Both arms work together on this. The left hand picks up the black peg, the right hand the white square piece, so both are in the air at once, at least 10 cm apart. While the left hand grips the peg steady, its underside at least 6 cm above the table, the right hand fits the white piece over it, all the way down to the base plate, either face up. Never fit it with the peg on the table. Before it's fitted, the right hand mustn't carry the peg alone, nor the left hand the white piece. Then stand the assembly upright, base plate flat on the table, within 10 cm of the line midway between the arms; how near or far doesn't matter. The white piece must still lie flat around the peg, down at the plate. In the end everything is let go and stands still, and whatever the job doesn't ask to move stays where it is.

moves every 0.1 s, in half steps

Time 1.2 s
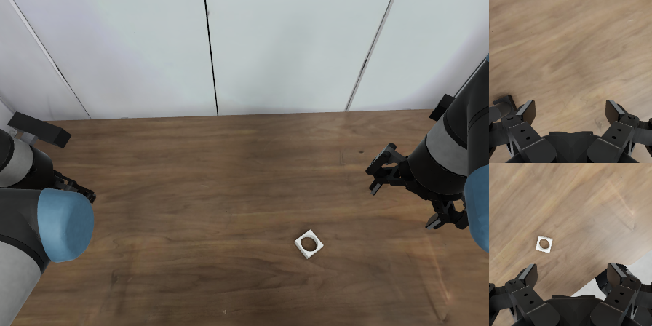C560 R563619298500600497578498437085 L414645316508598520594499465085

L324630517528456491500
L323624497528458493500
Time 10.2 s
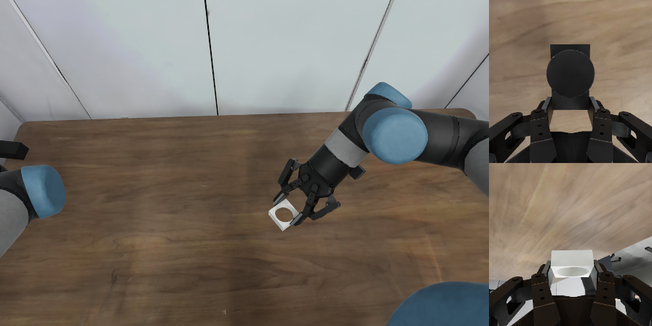C560 R520655311443569456561499421045 L385665317501600508599500487042

R421402530 L626422502500536498490
R419400529 L630420501500538500490
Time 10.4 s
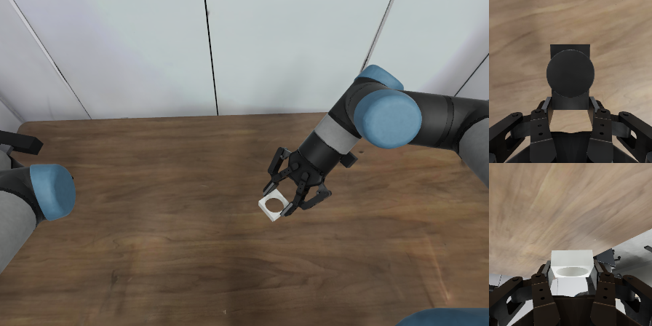C560 R515649313444569455562500421045 L393660318502600508598500478042

R415396530500496500490 L634418501502540500490
R408386533500494500490 L646412502502544500490
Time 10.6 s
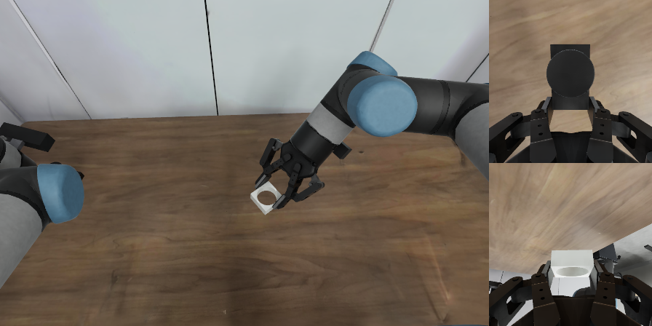C560 R510643315444570455562500422045 L401655318502600508596500471042

R399376536500494500490 L658404502502546500490
R421402528 L624422501502536500490
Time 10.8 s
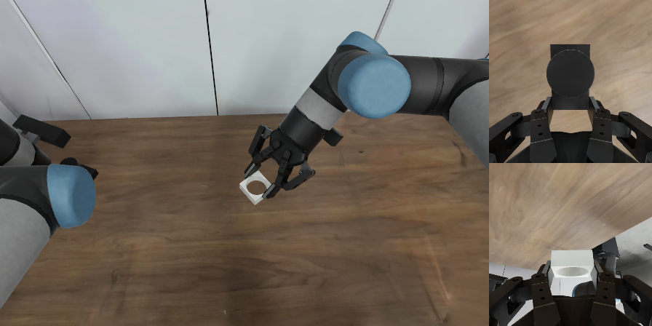C560 R505636317445570454563500423045 L410650318503600507592500462042

R419400529 L628418502502538500490
R415398530500496500490 L632416503502538498490
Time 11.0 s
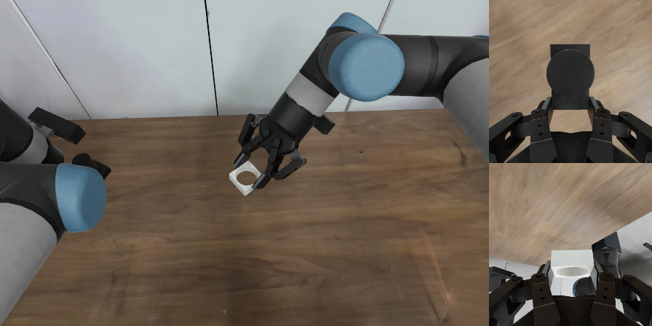C560 R500630319445570454564500423045 L417646318504600507589500455042

R408388533500494500490 L646408504500542498490
R399380538500494500490 L658400504500546498490
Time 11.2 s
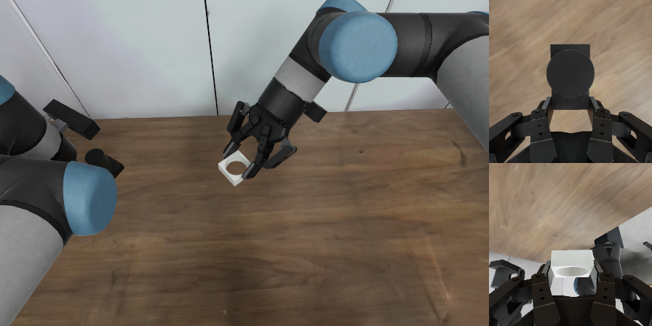C560 R497625320445570454565500424045 L423642318504600507586500450042

R419406527 L626420504500536498490
R417402529498496500490 L630416503502538500490
